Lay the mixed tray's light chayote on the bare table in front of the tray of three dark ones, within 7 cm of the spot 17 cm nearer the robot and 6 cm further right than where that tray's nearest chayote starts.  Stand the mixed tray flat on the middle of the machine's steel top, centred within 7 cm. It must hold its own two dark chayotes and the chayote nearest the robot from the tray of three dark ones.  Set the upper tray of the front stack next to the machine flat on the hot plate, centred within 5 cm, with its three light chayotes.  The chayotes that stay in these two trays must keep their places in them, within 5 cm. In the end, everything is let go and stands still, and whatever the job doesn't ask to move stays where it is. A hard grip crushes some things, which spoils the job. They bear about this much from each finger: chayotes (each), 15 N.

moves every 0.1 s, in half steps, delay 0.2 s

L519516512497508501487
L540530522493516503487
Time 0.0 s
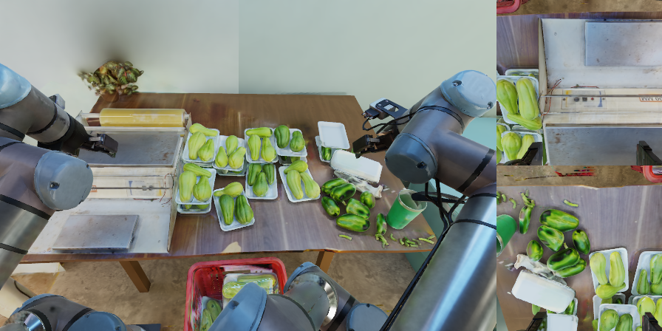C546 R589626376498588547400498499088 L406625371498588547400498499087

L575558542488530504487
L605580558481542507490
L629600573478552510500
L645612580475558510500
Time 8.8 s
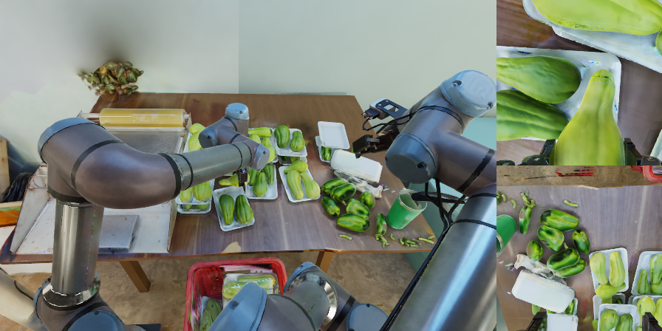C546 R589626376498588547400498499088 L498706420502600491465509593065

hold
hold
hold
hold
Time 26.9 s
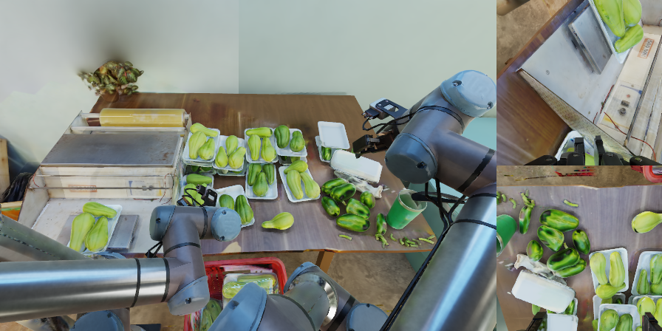C546 R589626376498588547400498499088 L462692365456569557459428555012

L717564472494574494500
L681584489496556495500
L648598504497540498500
L607598514498522499500
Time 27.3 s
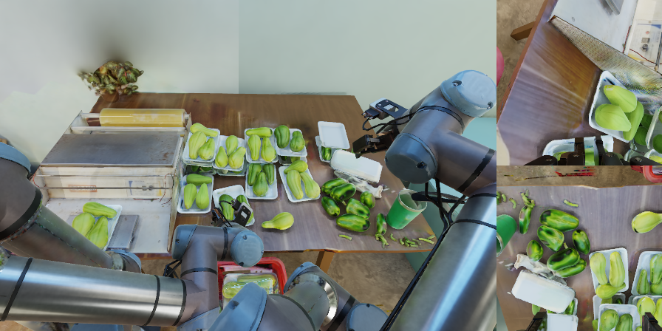C546 R589626376498588547400498499088 L486698362473571565473430566012

L573594522500512500500
L545570518
L528544515
L515524509
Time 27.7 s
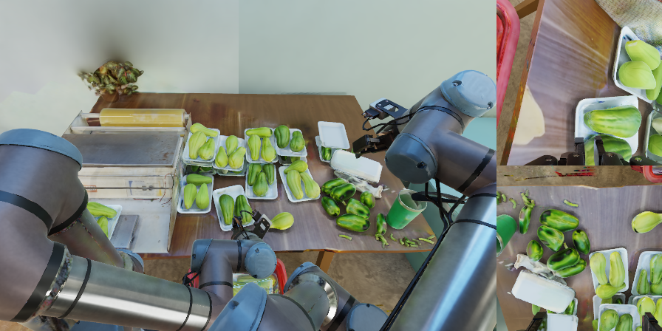C546 R589626376498588547400498499088 L498709364480572566479431569012

L509512505
L505504503
L503502502
hold
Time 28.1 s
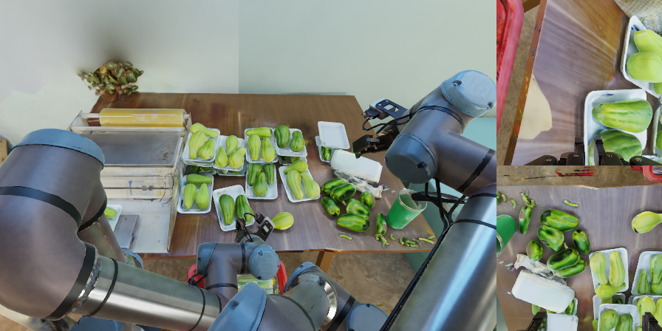C546 R589626376498588547400498499088 L499712365480572567480430569012

hold
hold
hold
hold
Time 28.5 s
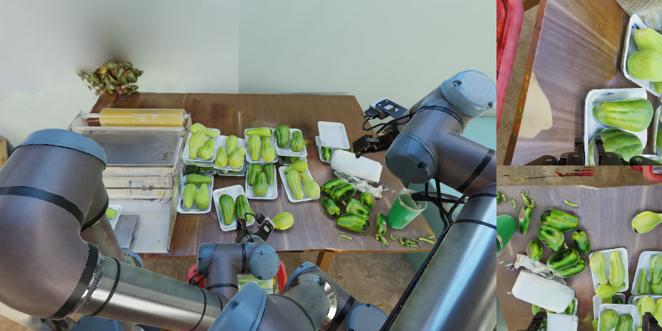C546 R589626376498588547400498499088 L500712365480572567480430569012

L496514514506500501500
L492530528512500503500
L489550545520500505500
L483564558524500507500
L481562557522500506500
L481556554517500506500
L482548548511500505500
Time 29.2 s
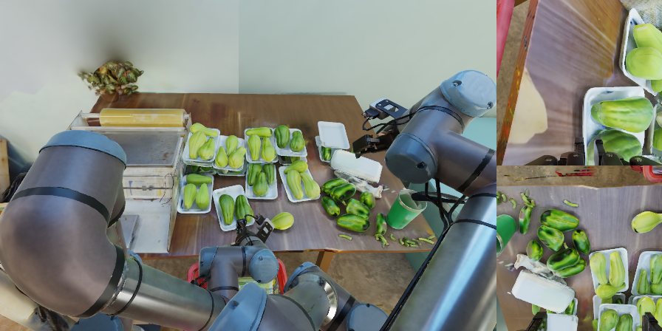C546 R589626376498588547400498499088 L499718371479566572481425563012

L483542543505500503500
L487530532
L491520523
L494512513
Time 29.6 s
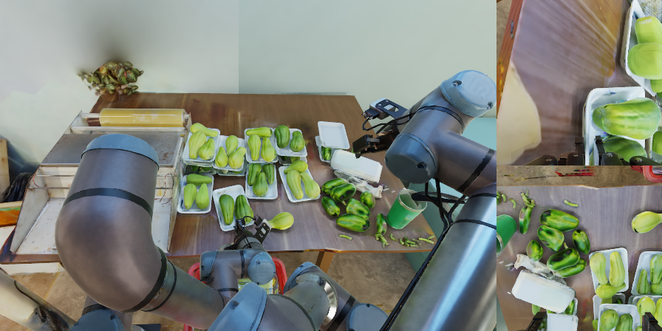C546 R589626376498588547400498499088 L497724376478562575482422559012

L496506507
L498502503
hold
hold
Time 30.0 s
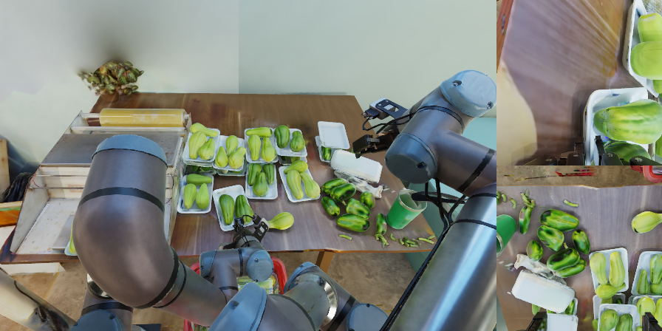C546 R589626376498588547400498499088 L496725378478562575482422559012

hold
hold
L500502500500500500488
L500502500500500500488
L500502500500500500488
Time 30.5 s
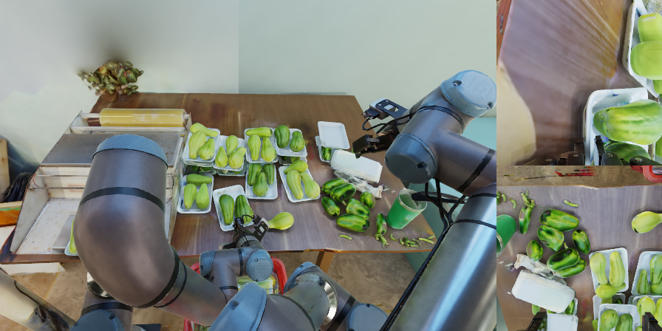C546 R589626376498588547400498499088 L496725378478562575482422559012

hold
L501494498500500500495
L500486496500500500495
L500476496502500501495
